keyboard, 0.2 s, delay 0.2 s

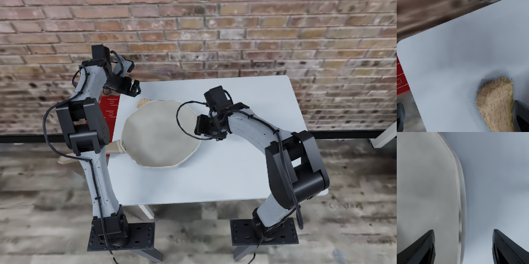R 2 728 470, -38 86 33, 91 41 0, 55. L -310 724 688, 18 86 48, 94 0 -35, 98. Camera 829, -2 84 54, 100 2 0

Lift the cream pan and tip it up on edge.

R> a3 f7 w2 x1
